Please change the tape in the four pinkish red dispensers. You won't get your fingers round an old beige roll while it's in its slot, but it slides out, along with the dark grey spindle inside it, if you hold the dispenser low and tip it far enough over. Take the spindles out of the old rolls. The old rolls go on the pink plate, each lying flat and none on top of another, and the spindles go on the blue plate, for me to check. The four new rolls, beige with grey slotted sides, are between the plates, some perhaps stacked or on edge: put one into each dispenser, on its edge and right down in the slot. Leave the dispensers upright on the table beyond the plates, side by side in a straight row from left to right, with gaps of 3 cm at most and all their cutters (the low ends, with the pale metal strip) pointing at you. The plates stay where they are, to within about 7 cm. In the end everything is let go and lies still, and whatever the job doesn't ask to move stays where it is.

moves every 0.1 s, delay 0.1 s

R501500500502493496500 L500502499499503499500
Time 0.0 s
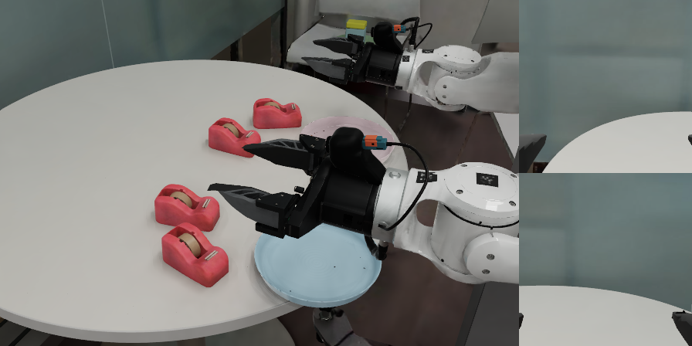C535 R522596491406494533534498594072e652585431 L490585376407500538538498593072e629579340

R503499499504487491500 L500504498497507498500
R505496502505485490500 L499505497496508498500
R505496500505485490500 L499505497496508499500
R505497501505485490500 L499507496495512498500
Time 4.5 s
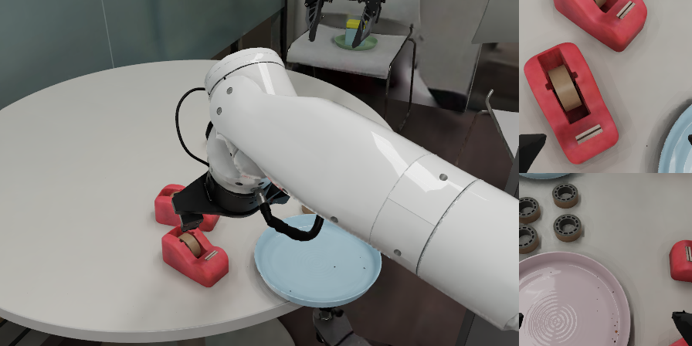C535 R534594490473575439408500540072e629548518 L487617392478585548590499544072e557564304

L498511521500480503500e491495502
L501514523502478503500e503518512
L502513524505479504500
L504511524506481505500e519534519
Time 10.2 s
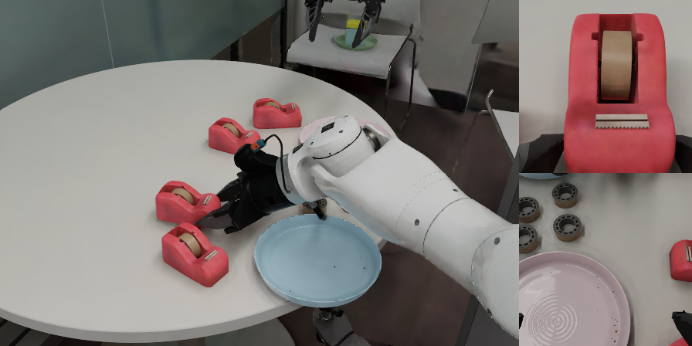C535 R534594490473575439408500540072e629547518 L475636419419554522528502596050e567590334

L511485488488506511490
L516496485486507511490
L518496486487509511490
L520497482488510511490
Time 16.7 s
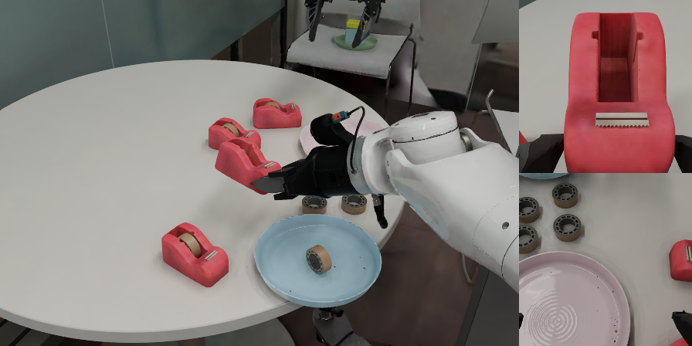C535 R534594490473575439408500540072e629547518 L499619417422545544556519581050e572578311

L492510529506488492490
L493511523505490494490e511522542
L495512518503492495490e510516534
L497506509502495498490
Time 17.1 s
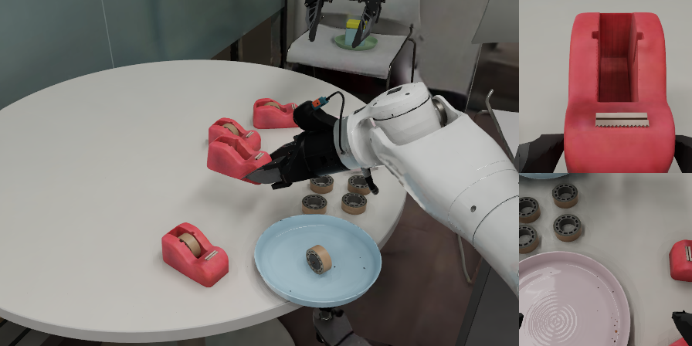C535 R534594490473575439408500540072e629547518 L496624429421551534542506590050e576591330

L497505507501496498490
L497506508502496498490
L498506510502496498490
L498505507501497499490
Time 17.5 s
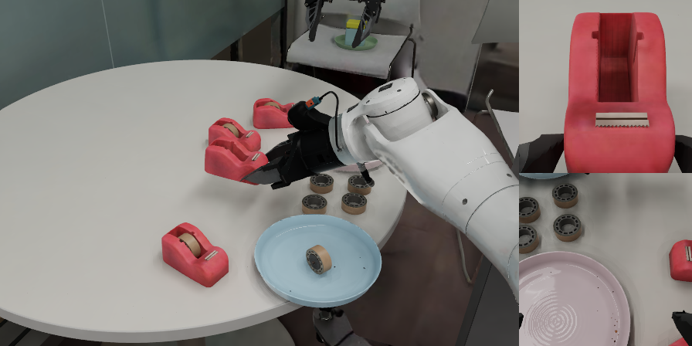C535 R534594490473575439408500540072e629547518 L495626431421553530538504592050e577593336

L498503507502498499490
L498504506502497499490
L498504507502497498490
L499503507501497498490
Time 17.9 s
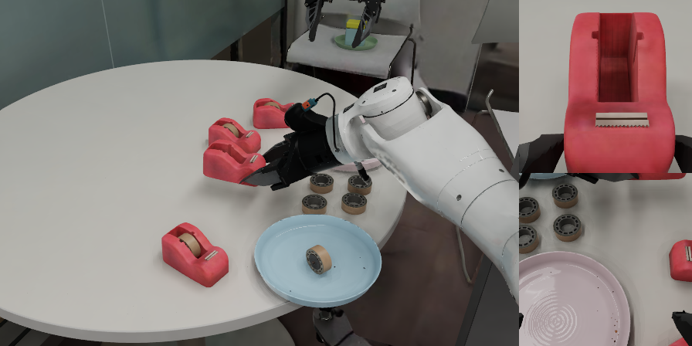C535 R534594490473575439408500540072e629547518 L494628434421554528534501594050e578594341

L499501503
L500500502
hold
hold
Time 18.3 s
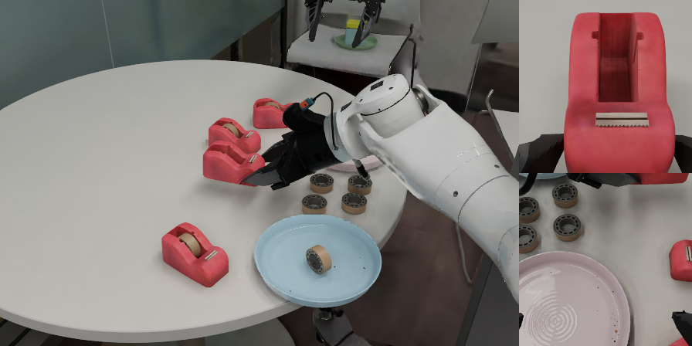C535 R534594490473575439408500540072e629547518 L494629435421555527532500595050e578595343

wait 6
L497509501
L494516502
L495518501
L498512501
L500510501
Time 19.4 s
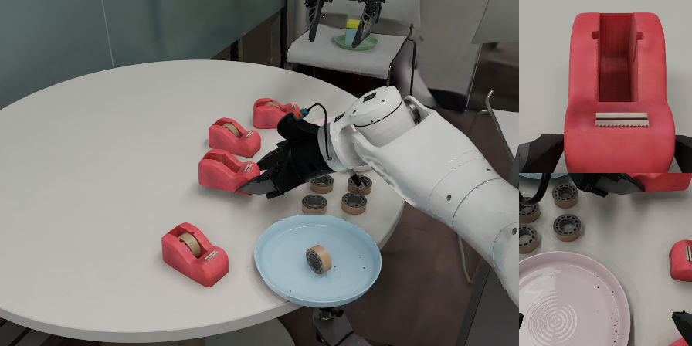C535 R534594490473575439408500540072e629547518 L492634435420554526532500595050e577595344

L501509502
L501509501
L501508501
L501508501
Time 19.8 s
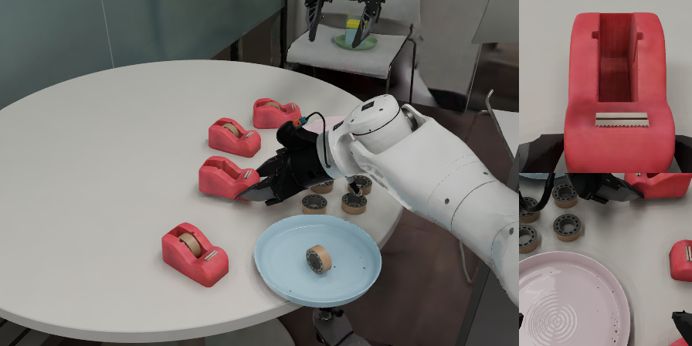C535 R534594490473575439408500540072e629547518 L492638435420554526532500595050e577595345

L501508501
L501507501
L501504501
hold
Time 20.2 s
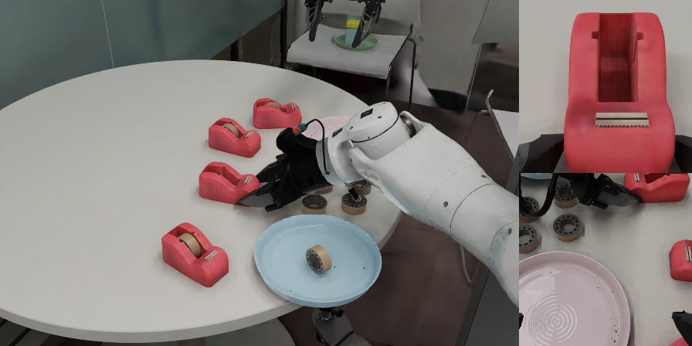C535 R534594490473575439408500540072e629547518 L491640435420554526532500595050e577595345

hold
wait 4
R500500500500500500486 L501500500500500500514
R500500500500500500486 L501500500500500500506
R500500500500500500493
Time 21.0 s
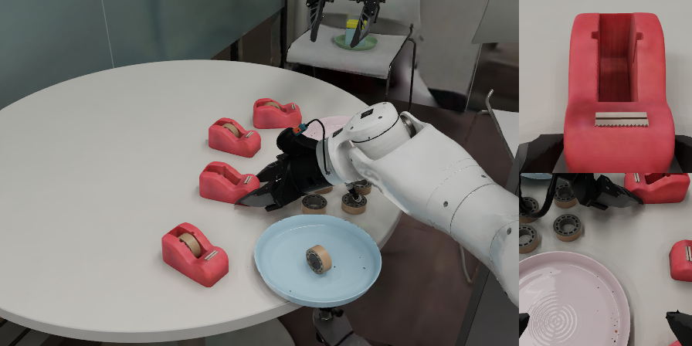C535 R534594490473575439408500540060e629547518 L492640436420554527532500595057e577595345

hold
hold
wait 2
R499506488498502501500 L508488497
R498513476496503502500 L516476494
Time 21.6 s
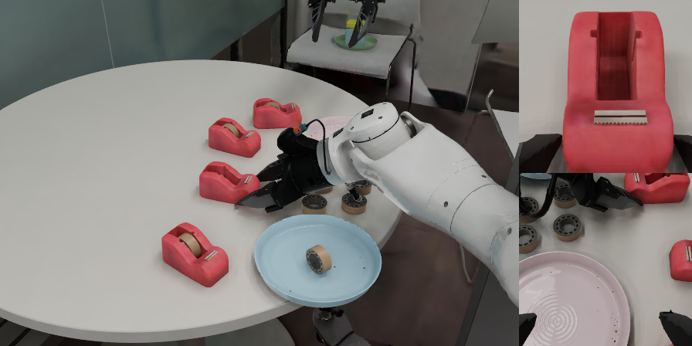C535 R533594489471574439409499542059e630547518 L493638435420555527532500595056e578595344

R501511482 L512482496
R500510482498501500500e504495501 L510481495500503499500
R498512477498503501500e506496500 L512474491499506498500
R502511481 L507477493500505499500
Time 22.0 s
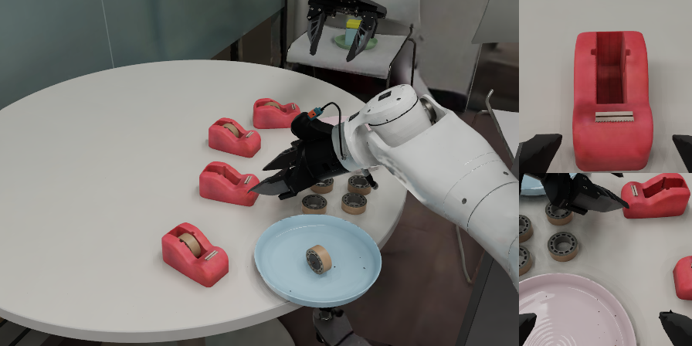C535 R532599480468571437411499545059e632547517 L499629433423556530536500593056e579594338

R502508486498501500500 L505488492498509498500
R499507486498502501500 L506495488497516495500
R500508483498502500500 L503495485497518495500
R499507483499502500500 L501494485496517496500e484482467
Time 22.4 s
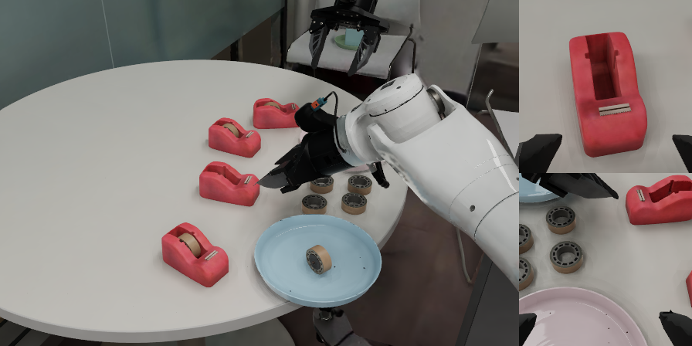C535 R532603475466570437412500547059e633548517 L502627429434562543554500584056e576589327

R499508483499503501500 L502494487496517496500e481480470
R500509483499503501500 L502495487496517496500
R501508483498502500500 L501495485495518497500
R500507484498502500500 L501495486495518497500
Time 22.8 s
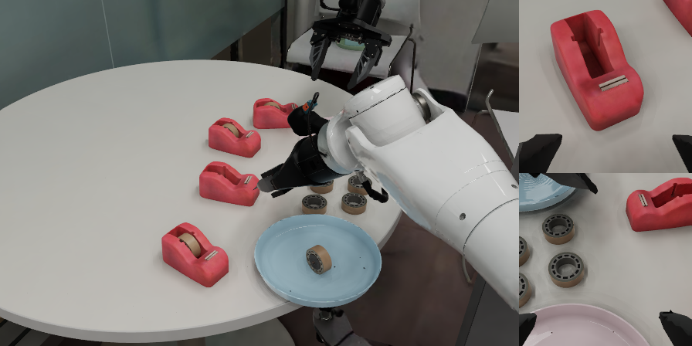C535 R531606469463569438414500551059e635550516 L505626424452569554575500566056e567580315

R500508484499503500500 L501496486494517497500
R500509483499503500500 L502496486494517497500
R500509483499502500500 L502498485494518497500e471465484
R500508483499502500500 L501498484493518498500e472465487
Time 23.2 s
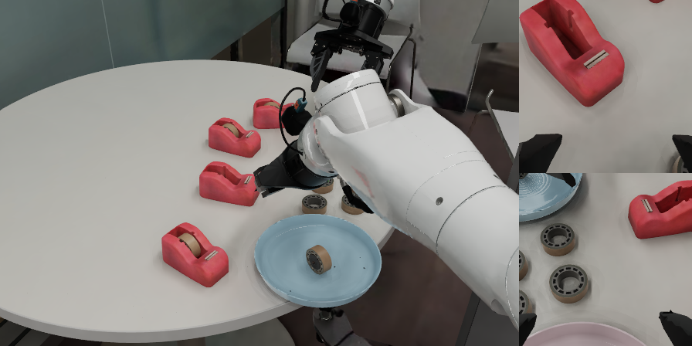C535 R531609463460568439416500555059e636553514 L507624419472576559590500544056e557568308

R500508483499503501500 L501498484493517499500
R500508483499503501500 L502498486493517499500
R501508483499503500500 L501499485493517499500
R500508483499503500500 L501498485493517499500
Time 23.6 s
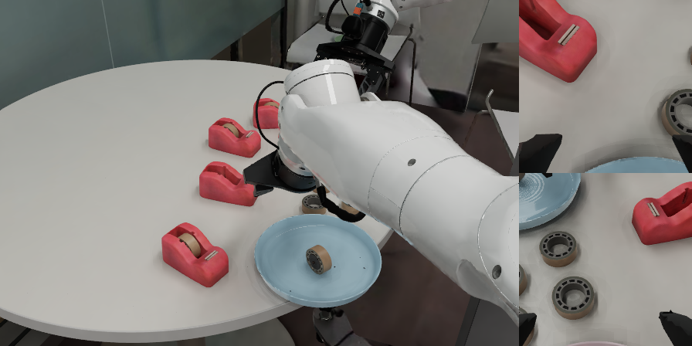C535 R530613458456567440419499559059e636556513 L509624413489582557598500518056e548557305

R500508483499503500500 L501498485493517500500
R500508483499503500500 L501498485493518501500
R500508483499503500500 L501498485493518501500
R500508483499504500500 L501498485493517501500
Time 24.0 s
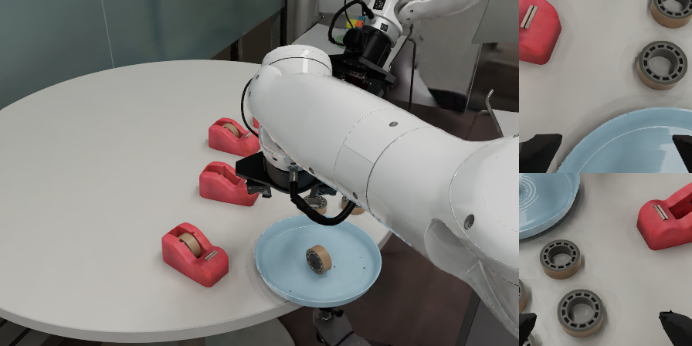C535 R529616452453567442423500563059e637561510 L512623408504587549600501490056e542551306

R500508484499504500500 L502498485493517501500
R500508483499503500500 L502498486493517502500
R500508483499503501500 L502497487493517503500
R500507483499504501500 L503497487494517502500
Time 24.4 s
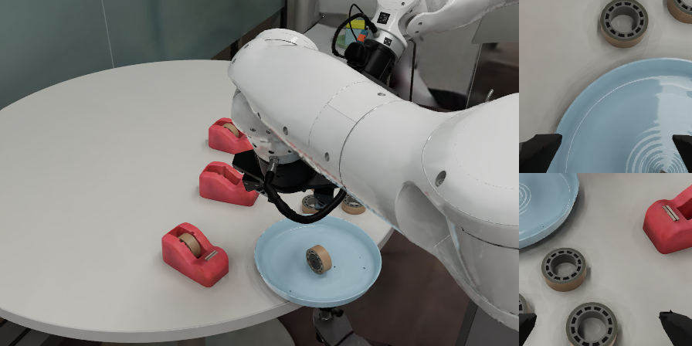C535 R529619446449566445426499568059e638566507 L513622401513592537594501465056e538547308

R501508483499504500500 L503497487494518503500
R500507483499503500500 L503498487494518504500
R500508483499504500500 L504497488495518504500
R500507484499504500500 L505497487495518504500
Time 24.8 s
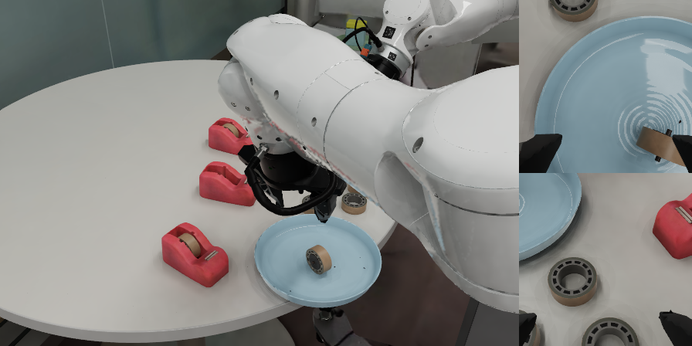C535 R528623440445565448431499572059e639570503 L515622396517595525581501441056e535545309

R501504489 L502498493497510502500
R500503491499502500500e503509490 L502498495497508502500
R499505490499503501500 L502498492497511503500
R500504489 L503498493497511503500
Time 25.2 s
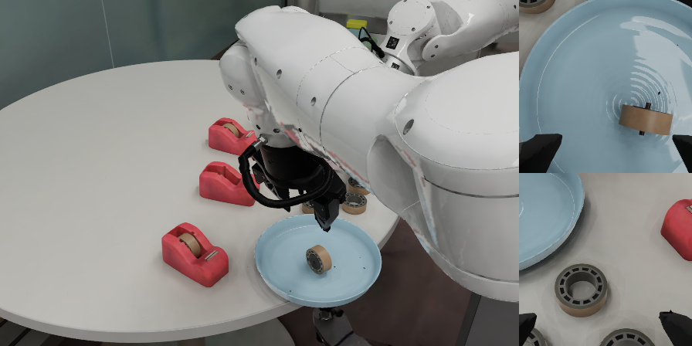C535 R528625437443565449433500574059e639573499 L516621393517597518571501430056e534543310

R501502493 L501499495498506501500
R500502495500502500500 L501498496499505501500e496490500
R499503494 L501498495498507502500e496488500
R500503491499502500500 L501498493497508503500
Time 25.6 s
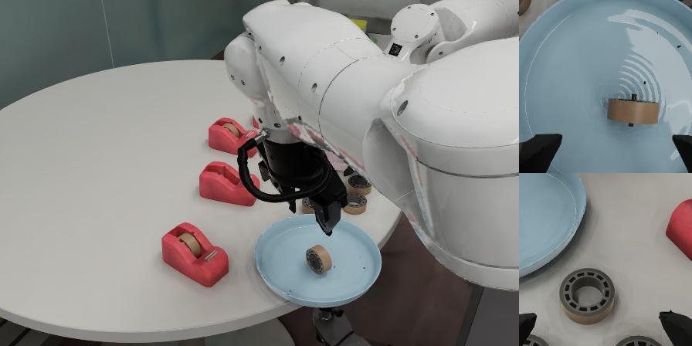C535 R528626434442565451435500576059e640576497 L517621390516598513562501421056e533541310

R500503492 L502499493498508502500
R501503493 L502499495498506501500
R500502496 L500499496
hold
